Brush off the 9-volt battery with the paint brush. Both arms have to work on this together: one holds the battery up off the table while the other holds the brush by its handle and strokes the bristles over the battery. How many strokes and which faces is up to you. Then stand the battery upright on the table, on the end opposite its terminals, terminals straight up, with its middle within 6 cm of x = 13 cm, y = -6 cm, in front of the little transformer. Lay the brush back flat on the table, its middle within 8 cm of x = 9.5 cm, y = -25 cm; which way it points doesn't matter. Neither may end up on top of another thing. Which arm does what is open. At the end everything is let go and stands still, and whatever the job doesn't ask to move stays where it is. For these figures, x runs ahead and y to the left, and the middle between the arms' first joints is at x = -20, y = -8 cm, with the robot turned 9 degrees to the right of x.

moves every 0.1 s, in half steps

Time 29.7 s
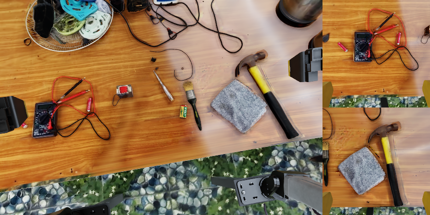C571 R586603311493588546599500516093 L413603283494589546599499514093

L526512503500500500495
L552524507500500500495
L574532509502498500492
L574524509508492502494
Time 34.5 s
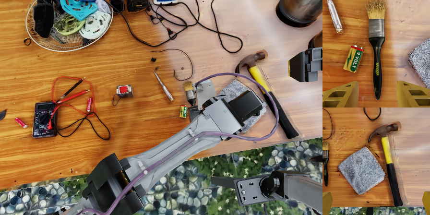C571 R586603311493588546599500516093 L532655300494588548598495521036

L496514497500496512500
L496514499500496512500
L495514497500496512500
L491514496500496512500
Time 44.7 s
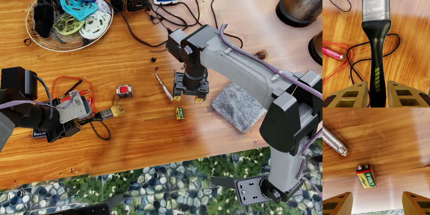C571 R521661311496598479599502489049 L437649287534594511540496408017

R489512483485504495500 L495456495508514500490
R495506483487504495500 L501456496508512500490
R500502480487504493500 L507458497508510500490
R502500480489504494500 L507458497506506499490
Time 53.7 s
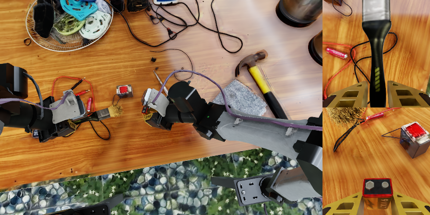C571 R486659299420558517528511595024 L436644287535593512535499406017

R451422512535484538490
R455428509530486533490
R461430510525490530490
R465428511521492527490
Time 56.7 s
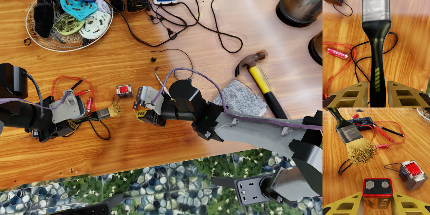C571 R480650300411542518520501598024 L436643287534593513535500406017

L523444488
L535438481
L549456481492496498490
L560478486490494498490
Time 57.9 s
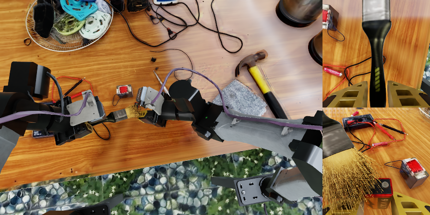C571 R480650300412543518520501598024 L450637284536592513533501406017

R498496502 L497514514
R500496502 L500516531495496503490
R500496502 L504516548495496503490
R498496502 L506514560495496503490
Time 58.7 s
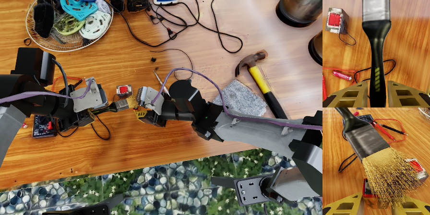C571 R480650300411543518520501598024 L451638292535593512534500406017

L492514468
L488514449
L486514440
L487514444
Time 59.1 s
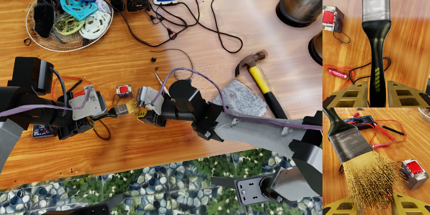C571 R479650299411542517519501598024 L451638287535592515535502406017

L489514465
R501500504 L492518478491500502490
R503502507 L498518500491500502490
R503502507 L503520517491500502490
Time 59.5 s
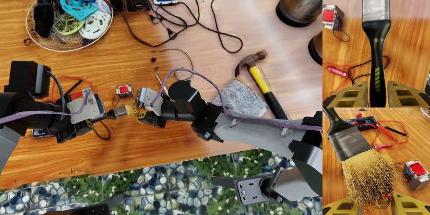C571 R479650299411542516519501598024 L450638286535592516535503406017

R503502505 L505520534491500502490
R503502505 L506518548491500502490
L504516540493500503490
L503516527493498503490
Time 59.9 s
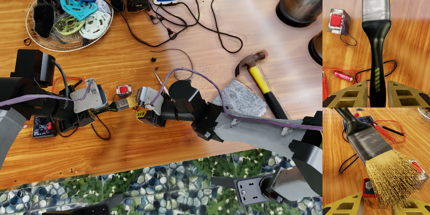C571 R479650300411542518520501598024 L451638293536592514534501406017

L498518500493498503490
L493518482493498503490
L489518463493498503490
L487520444493498503490
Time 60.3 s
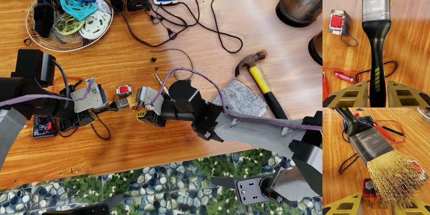C571 R479650300411542518520501598024 L451638292536592515534502406017

L487520434493498503490
L484518438493498503490
L485518462493498505490
L489520475491500504490
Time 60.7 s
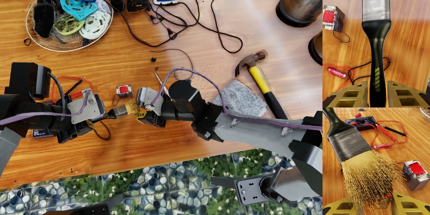C571 R479650299411542516519501598024 L451638286536592517536503407017

L496522497489502504490
L501522516489502504490
L490496518489500502490
L478466516492498500490
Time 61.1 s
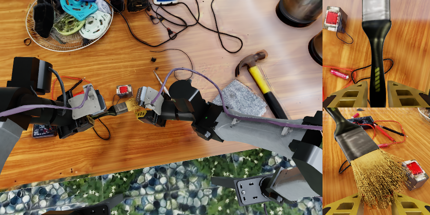C571 R479650300411542518520501598024 L450637290536592517536503407017

L454464495495494495490
L441476478496492489490
L442498466493494484490
L461498463495498483490
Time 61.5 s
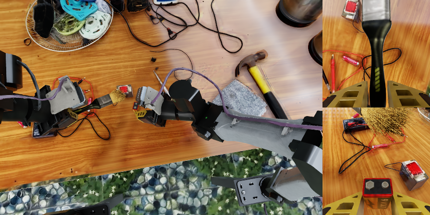C571 R479650300411542518520501598024 L440633291537590521543504410017

L483498466495504485490
L491500465497504485490
L492504468495504485490
L490504469495502485490
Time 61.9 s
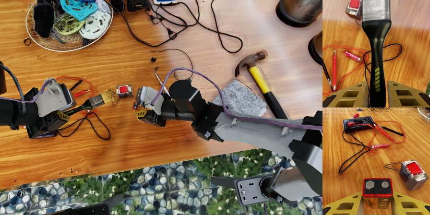C571 R479650300411542518520501598024 L435631290540588524544504410017

L494506470495502487490
L498508469495502487490
L498508469495502487490
L496508469495500487490
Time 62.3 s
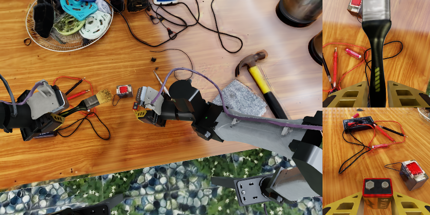C571 R479650300411542518520501598024 L432632289543587525545504411017

L502506472495500487490
L508506473494502489490
L513506474494504491490
L513506476494502491490
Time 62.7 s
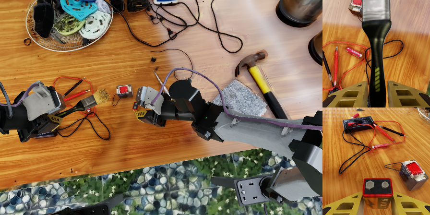C571 R479650300411542518520501598024 L431631289544586526545504411017

L513506476492502490490
L513506476492502490490
L510504480493502493490
L507502485495500495490
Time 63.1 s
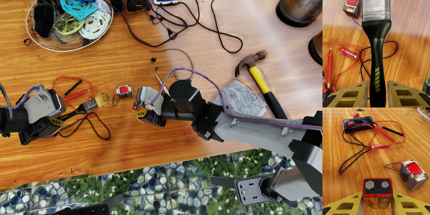C571 R479650300411542518520501598024 L433632286547585523545500410017

L504500493
hold
hold
hold
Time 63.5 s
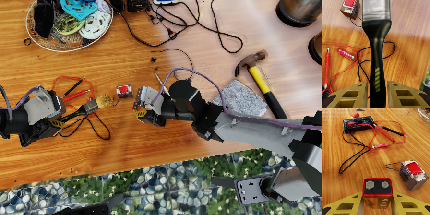C571 R479650300411542518520501598024 L433632285548585523545499410017

hold
R500516498
R500532498
R500554498
R500576500
R500594502
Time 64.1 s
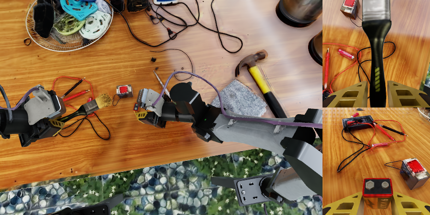C571 R480654299411541518520500598024 L433632285548585523545499410017

R500594500
R500572500
R498552502
R498544502
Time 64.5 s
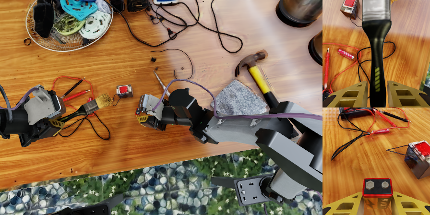C571 R480663299411542518520500598024 L433632285548585523545499410017

R498546502
R502548498
R504548499
R505548497
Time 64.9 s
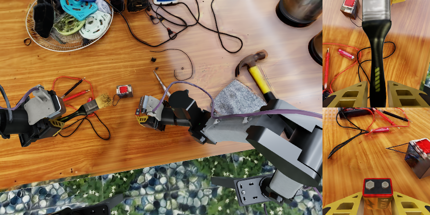C571 R479665300410541518520500598024 L433632285548585523545499410017

R503548496
R503548495
R505546495
R505540497
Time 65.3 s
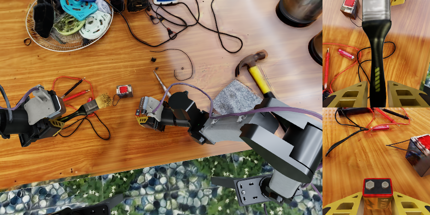C571 R479668300410540518520500598024 L433632285548585523545499410017

R507538497
R507536495495500495490
R505536495495500495490
R505536495495500495490
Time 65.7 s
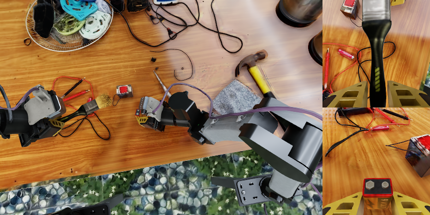C571 R479668300410540519520499598024 L433632285548585523545499410017

R505536495495500495490
R507532495495500495490
R505518497
R500504498
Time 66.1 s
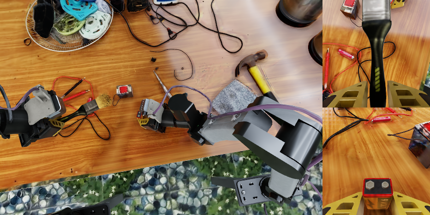C571 R480672299411542518520501598024 L433632285548585523545499410017

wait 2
R500500500
R500498500
R500498500500500500527
R500498500500500500527
R500498500500500500523
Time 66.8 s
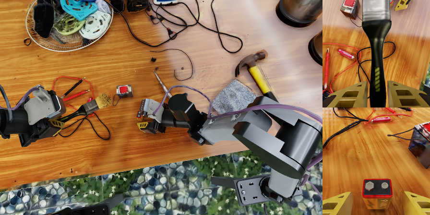C571 R480672299411542518520501598050 L433632285548585523545499410017

hold
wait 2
R515480497500500500505 L520504502500492500490
R530462494500500500505 L540508504500486502490
R547440491500500500507 L560510506500476502490
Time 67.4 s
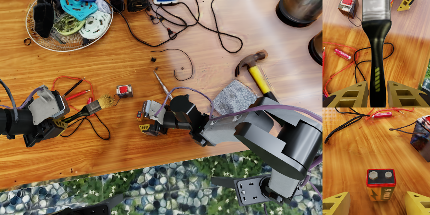C571 R482672298412543517520502598055 L436634285547586521547496412017

R555412499502502502505 L571504513505472503490
R557408502 L563498519507466504490
R567428504498504498500 L563498523507462504490
R579452502496506491500 L565502530507456504490
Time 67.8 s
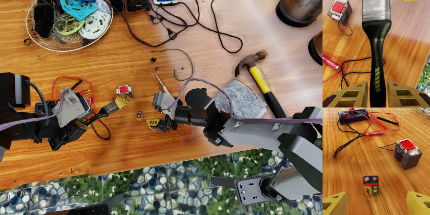C571 R491657300410539522524501597059 L448636284543587524556494418017

R587466504493508486500 L571502531508454502490
R566480499494504489500 L547496530510462500490
R565484501494506489500 L546492534512458500490
R573492503495508487500 L554492536514456501490
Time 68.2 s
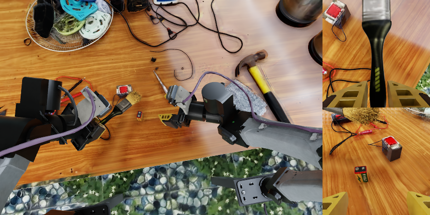C571 R501653303413542527531502595059 L458639285538589527568494427017

R590488508495512487500 L573496533514456503490
R568486506498508489500 L555490532515464499490
R567484504496508491500 L549490539516458499490
R571490502494508489500 L553494542515456499490
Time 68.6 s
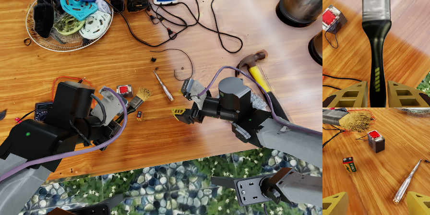C571 R512649306417544534539503592059 L468640285531589533578496437017

R588488508492512488500 L572500539514454501490
R567488502496506489500 L558500536513464499490
R564490497494506489500 L557494542515460497490
R570492498492506488500 L564484548517456495490
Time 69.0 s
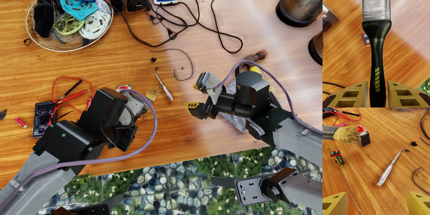C571 R523647310421547540547503588059 L478645285523591534586497448017

R587484506492510488500 L581484551519454496490
R565482503496506491500 L570476547520464494490
R557476500497504493500 L566476548522460494490
R560468504497504493500 L570476545520458494490
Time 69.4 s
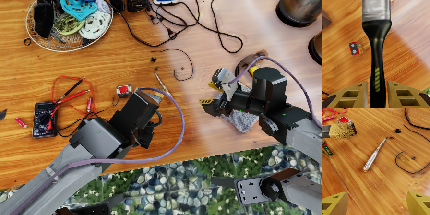C571 R533647312426551544553504585059 L487646286518592536591499459017

R577458514499510494500 L584480546520454494490
R557458510501506494500 L568482535518464493490
R555462503501504494500 L563486531515462495490
R559466502497504493500 L567488532515458497490
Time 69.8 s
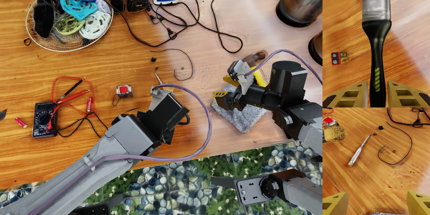C571 R545644317432554550561504579059 L500647290512590541597499475017

R576460508497508493500 L581490533513454499490
R574454509499508494500 L587500524510454500490
R565458503499504494500 L580504519510454502490
R558462498499504494500 L572504519509452504490
